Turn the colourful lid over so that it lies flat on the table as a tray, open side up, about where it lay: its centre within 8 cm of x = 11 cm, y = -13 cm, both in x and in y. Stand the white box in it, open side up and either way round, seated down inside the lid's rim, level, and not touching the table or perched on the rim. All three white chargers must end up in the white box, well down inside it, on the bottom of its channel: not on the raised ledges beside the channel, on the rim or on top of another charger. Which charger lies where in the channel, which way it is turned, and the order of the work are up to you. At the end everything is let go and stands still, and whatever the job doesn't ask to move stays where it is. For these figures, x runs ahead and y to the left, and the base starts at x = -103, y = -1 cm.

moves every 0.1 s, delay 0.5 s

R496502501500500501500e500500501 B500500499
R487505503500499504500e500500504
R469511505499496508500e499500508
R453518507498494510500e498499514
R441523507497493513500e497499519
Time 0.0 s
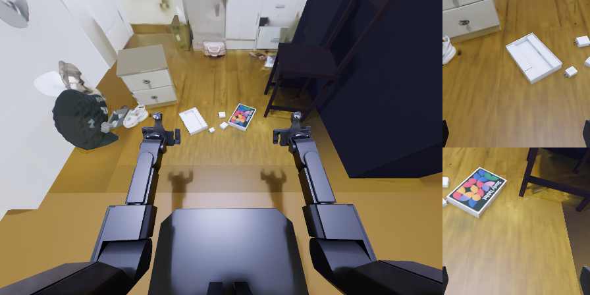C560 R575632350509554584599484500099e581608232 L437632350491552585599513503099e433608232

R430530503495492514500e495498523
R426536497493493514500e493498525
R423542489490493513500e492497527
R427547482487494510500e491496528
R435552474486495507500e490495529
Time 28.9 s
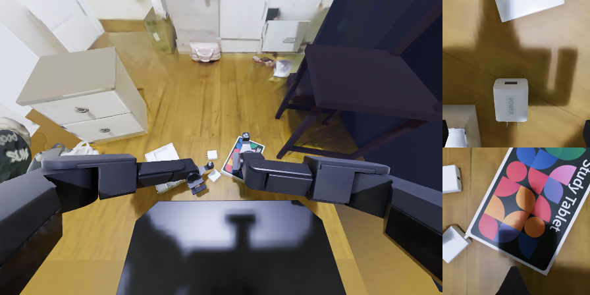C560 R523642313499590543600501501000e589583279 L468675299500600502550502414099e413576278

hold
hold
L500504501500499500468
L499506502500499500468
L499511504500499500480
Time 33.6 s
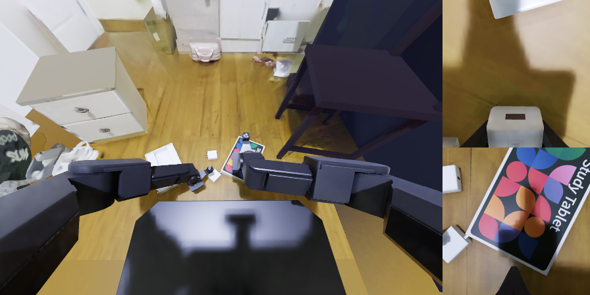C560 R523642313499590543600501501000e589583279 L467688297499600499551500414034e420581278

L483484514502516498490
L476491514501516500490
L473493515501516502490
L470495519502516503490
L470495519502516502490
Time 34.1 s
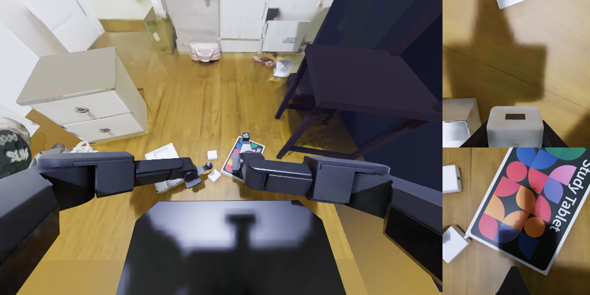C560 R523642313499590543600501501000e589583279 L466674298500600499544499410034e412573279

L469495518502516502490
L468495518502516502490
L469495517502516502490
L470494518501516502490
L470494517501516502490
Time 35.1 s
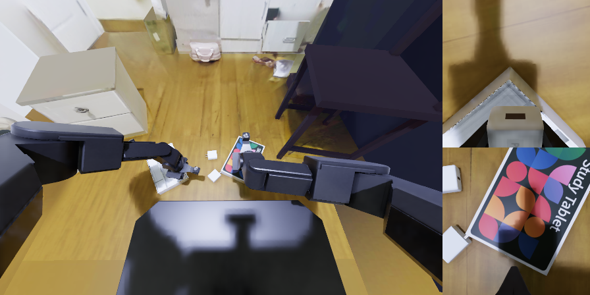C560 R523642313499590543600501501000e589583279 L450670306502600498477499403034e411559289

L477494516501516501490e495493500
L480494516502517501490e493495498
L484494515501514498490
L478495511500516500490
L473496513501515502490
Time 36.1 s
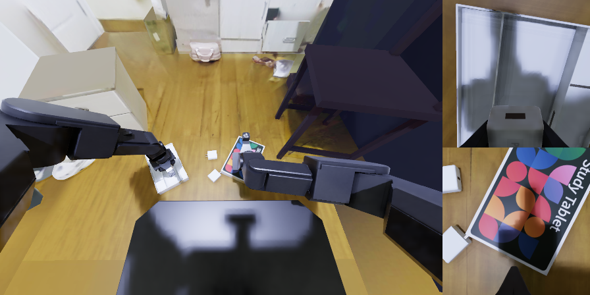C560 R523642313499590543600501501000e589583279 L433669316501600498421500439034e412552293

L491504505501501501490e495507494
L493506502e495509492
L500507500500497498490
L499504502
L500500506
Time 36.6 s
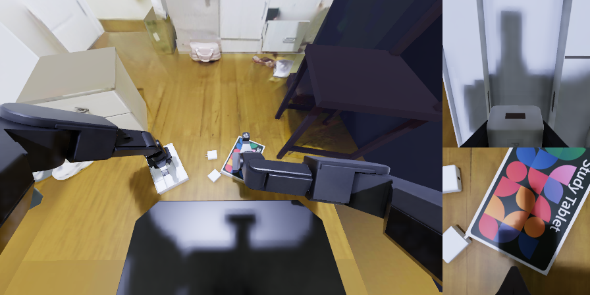C560 R523642313499590543600501501000e589583279 L428670319501600499414500449034e411553292

L503499505
L504499504
L504498504
L504498504
L504499504
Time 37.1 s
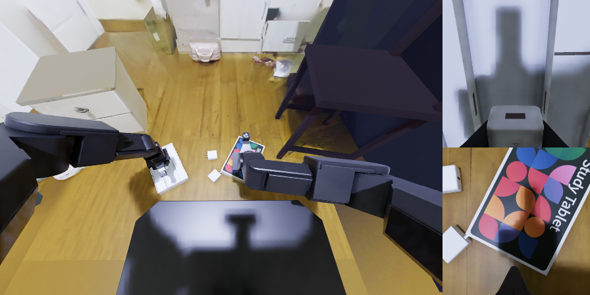C560 R523642313499590543600501501000e589583279 L425673319498600499413498450034e410556290

L503499503
L502499502
hold
hold
hold
L501503501
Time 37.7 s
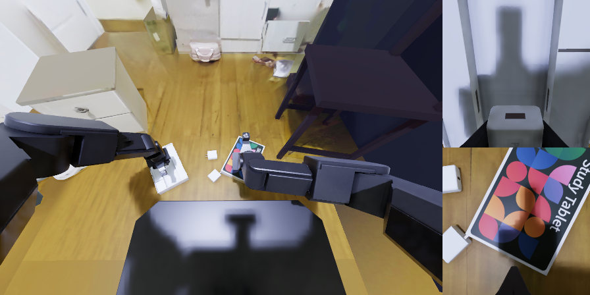C560 R523642313499590543600501501000e589583279 L425673319499600499414499450034e410556290

L501506502
L500509503
L499508500
L497508498
L497509500
L498510501e503511496
L498511500e503512496
L499511499500498499490
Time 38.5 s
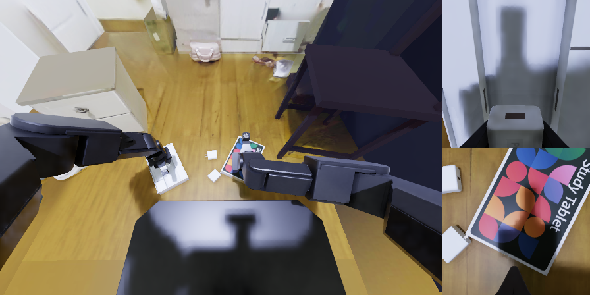C560 R523642313499590543600501501000e589583279 L427674321501600500414500450034e412557290

L496510500
L497507501
L498508500
L498509499
L498511498
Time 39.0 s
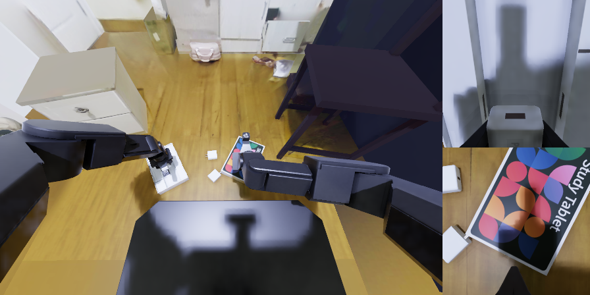C560 R523642313499590543600501501000e589583279 L427677321501600500413501450034e414561290

L497511499
L496510500
L496510499
L496510498
L496511498
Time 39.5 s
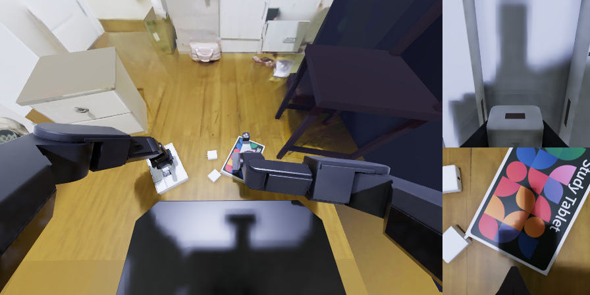C560 R523642313499590543600501501000e589583279 L427680322501600500414501449034e416563289

L497511498
L496509499
L496509498
L495509499
L496508498
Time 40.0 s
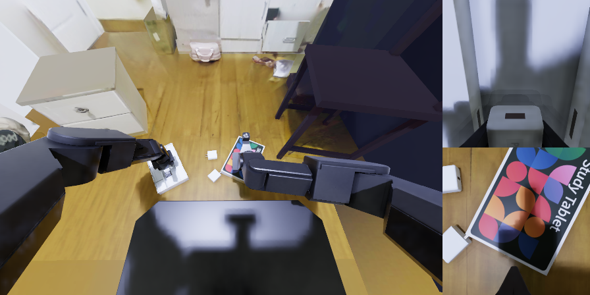C560 R523642313499590543600501501000e589583279 L427684322502600500414501449034e419567289

L496505498
L496503498
L497502498
L497502498
L497502498
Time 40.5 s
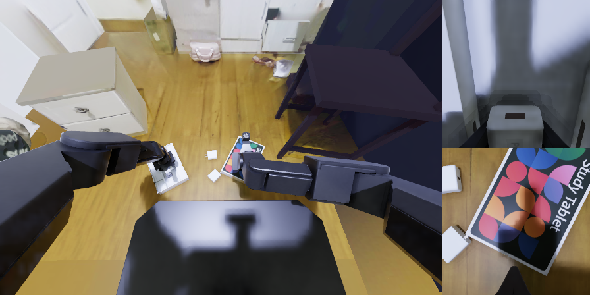C560 R523642313499590543600501501000e589583279 L427687322502600500414501449034e422570289

L498502498
L498502499
L498501499
hold
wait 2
L500501500500500500515
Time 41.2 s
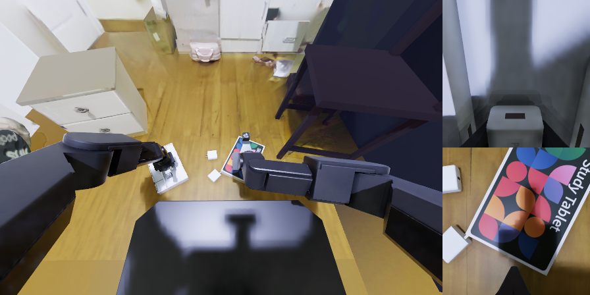C560 R523642313499590543600501501000e589583279 L427688322501600500414501449034e423570289

L500501500500500500515
L500501500500500500513
hold
hold
hold
hold
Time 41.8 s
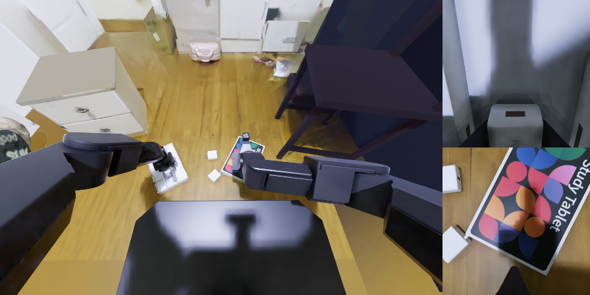C560 R523642313499590543600501501000e589583279 L426688322501600500414501449040e423570289

L500499500
L500496500
L501488500
L502480500
L500468505
L503462506
L520467501501498498538
L534473497501497497538
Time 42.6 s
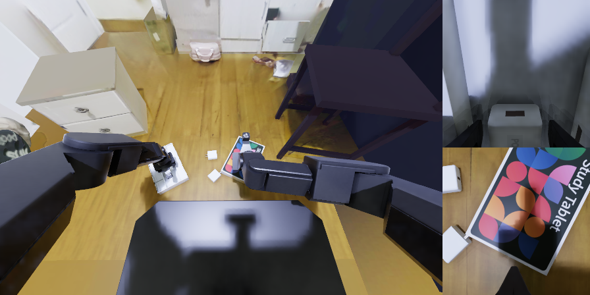C560 R523642313499590543600501501000e589583279 L427688321500600499414500449048e422569289

L546483495500498495526
L546489496500498496507
L542492499501497498500
L549495498501497497500
L554496495500498496500
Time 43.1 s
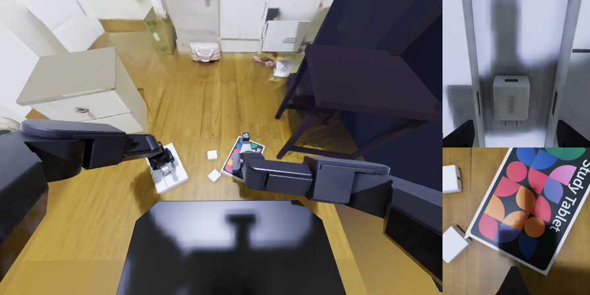C560 R523642313499590543600501501000e589583279 L428675321497600500416497446070e413560290

L552499491499498496500
L535499493499499497500
L534498495500498497500
L536498495500496498500
L549498492500497497500e521510505
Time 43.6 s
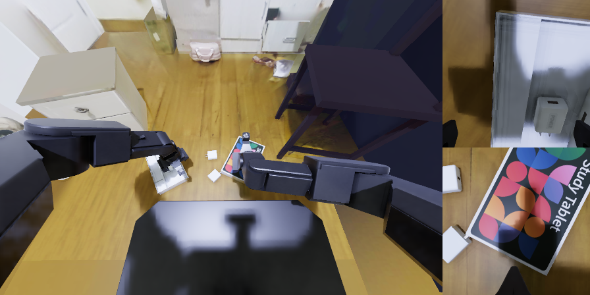C560 R523642313499590543600501501000e589583279 L444671319497600501420499440085e415560291

L540499493499499497500e518506505
L533498496500500498500
L532498496500497499500
L542498493499496498500
L536499495500498497500
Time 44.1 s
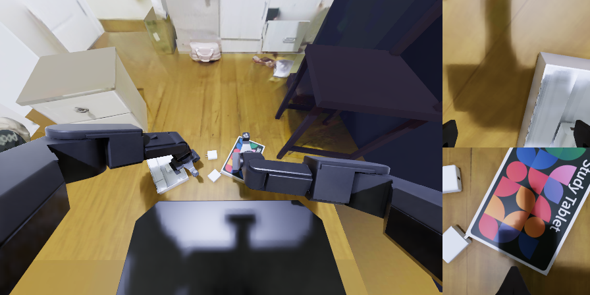C560 R523642313499590543600501501000e589583279 L459671316498600501424499435085e421565291

L528501497500498498500
L519503498500497500500
L523505497500497499500
L525504496499497498500
L517506497
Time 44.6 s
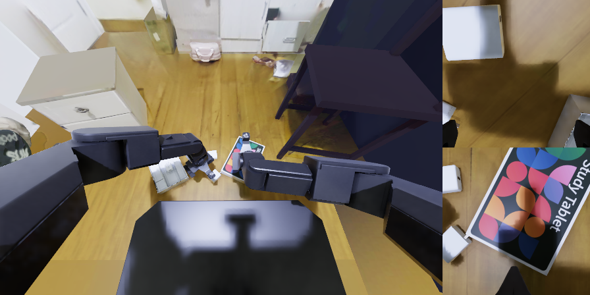C560 R523642313499590543600501501000e589583279 L476670313500600501426500433085e429569292

L510507501
L507507501
L508507500
L507506499
L504507499
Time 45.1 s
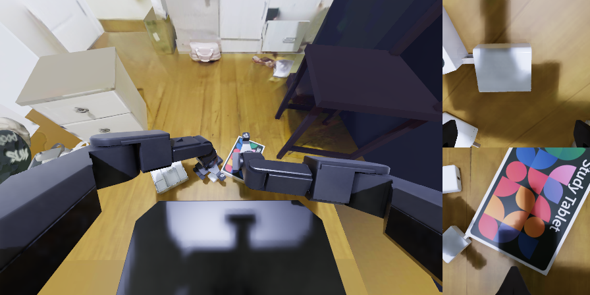C560 R523642313499590543600501501000e589583279 L485671312500600501429501430085e435573292

L502508499
L501508499
L501506498
L502503498
L502502499
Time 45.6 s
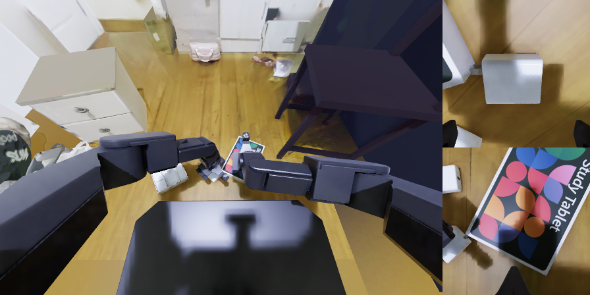C560 R523642313499590543600501501000e589583279 L488674312501600501430501429085e439574291

L502502499
L502502499
hold
hold
hold
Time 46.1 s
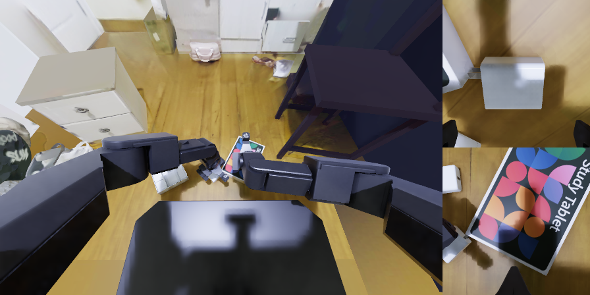C560 R523642313499590543600501501000e589583279 L488676312501600501430501429085e440575291

hold
L499503501500499500500
L499506501
L497511502
L496515502499499501500
L496516501
L497515501
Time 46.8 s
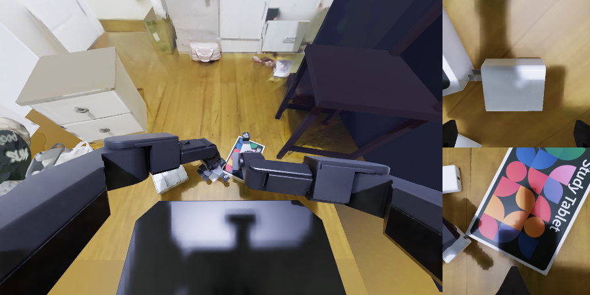C560 R523642313499590543600501501000e589583279 L489676312501600501430501429085e441575291

L497515500
L497514500
L497510500
L498508500
L498507501
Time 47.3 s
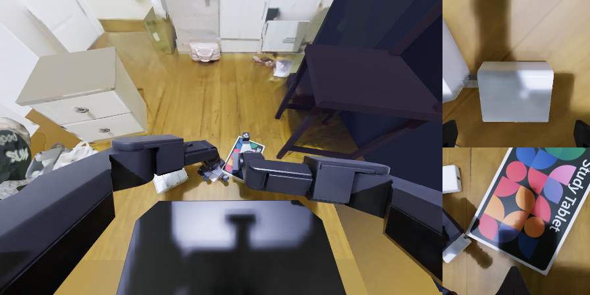C560 R523642313499590543600501501000e589583279 L488681313501600500431501428085e445577291

L499508500
L499507500
L499507500
L498507501
L498505500
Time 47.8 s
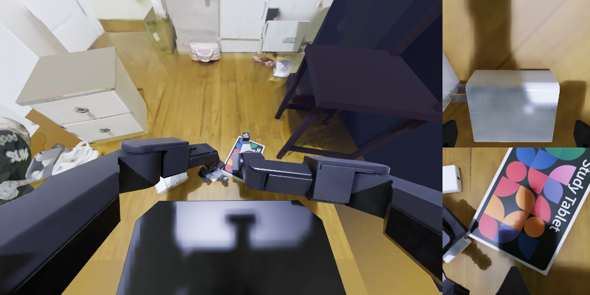C560 R523642313499590543600501501000e589583279 L488686313500600500431500428085e449578290

L499503499
hold
hold
hold
L500501500500500500460
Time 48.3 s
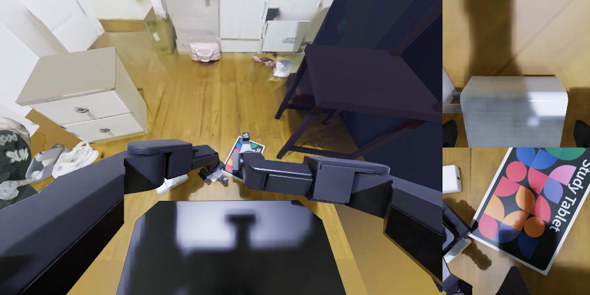C560 R523642313499590543600501501000e589583279 L488689313500600500431500428085e452579290

L500501500500500500460
L500501500500500500471
L500501500500500500489
L500500500500500500489
L500500500500500500489
hold
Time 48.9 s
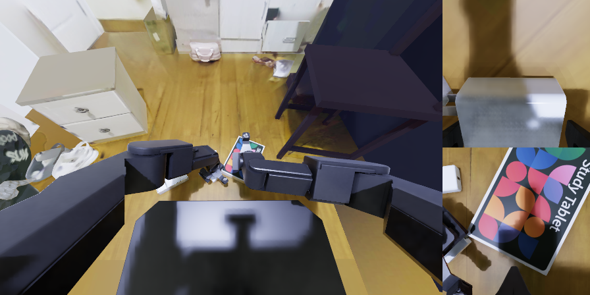C560 R523642313499590543600501501000e589583279 L488689313500600500431500428064e452579290

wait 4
L500498501
L500496501
L500487501
L501479501
L498468506
L496459511502498499490
L494460511502495498490
L493466508502493496490
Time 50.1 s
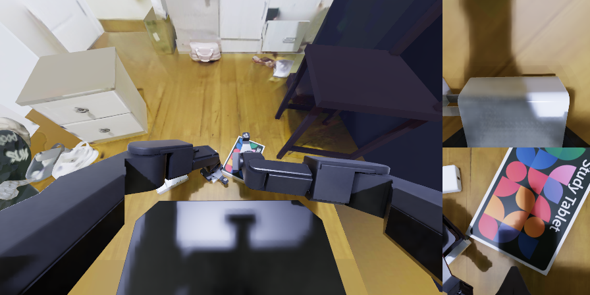C560 R523642313499590543600501501000e589583279 L488689311499600500430499428055e451579290

L482478504502488497490
L473487502501483498490
L467495497500481499490
L467499494499481499490
L468497496500480499490
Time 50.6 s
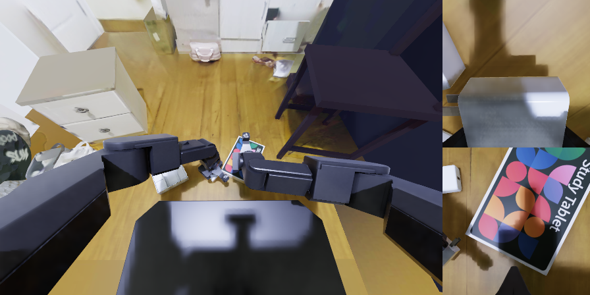C560 R523642313499590543600501501000e589583279 L487675311498600499434498425055e439576290

L467495500501480500490
L466495499501481499490e468498482
L466496499501481499490e469496482
L464496499501481501490
L466496497500480500490
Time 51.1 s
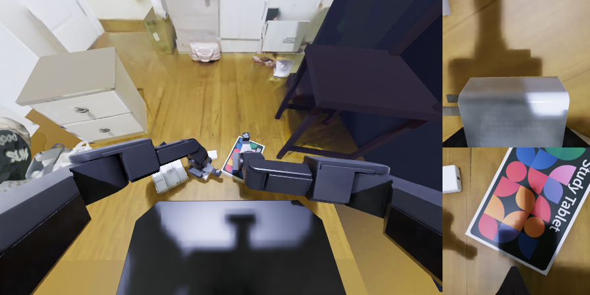C560 R523642313499590543600501501000e589583279 L474670310499600500458499409055e423577283

L466496496500481499490
L465495498501481500490
L463495499501480500490
L466495498501480500490
L464495498501481501490
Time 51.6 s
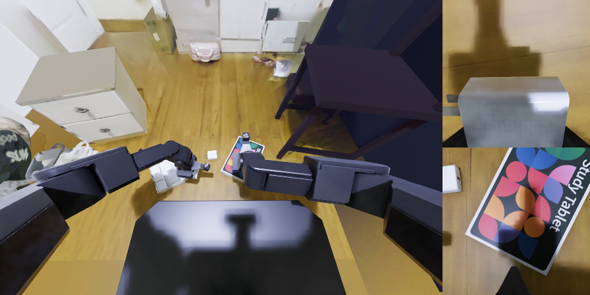C560 R523642313499590543600501501000e589583279 L460669308499600500491500400055e410577273

L467495498501482500490
L477496501501488500490
L480498501501490500490
L482499501501490500490
L477500500501490501490
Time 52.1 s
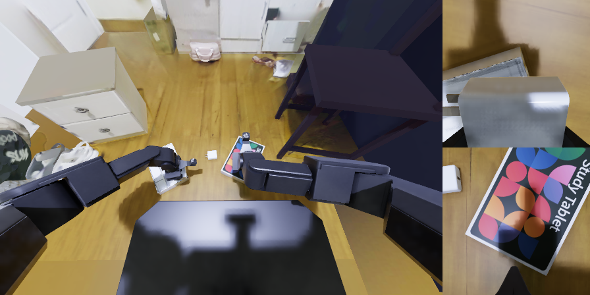C560 R523642313499590543600501501000e589583279 L445668305499600499525500403055e400577263

L481499500501493501490
L486501502500495500490
L489503502500496500490
L487506503501495501490
L487507502500495501490
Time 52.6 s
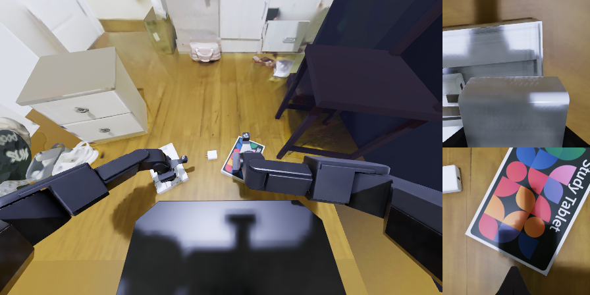C560 R523642313499590543600501501000e589583279 L437668304500600500544500410055e395576258

L489507501500497501490
L491507503
L494506502
L496505501
L499503501
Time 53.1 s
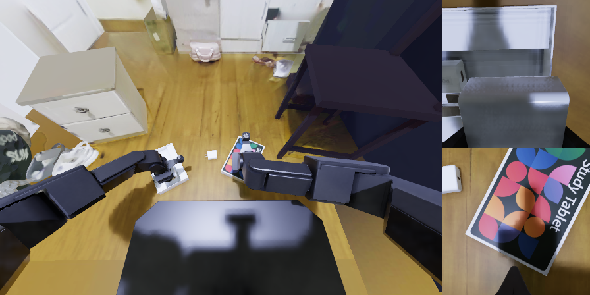C560 R523642313499590543600501501000e589583279 L434670304500600500549500413055e394576256

L500502501
L500502501
L500502501
hold
hold
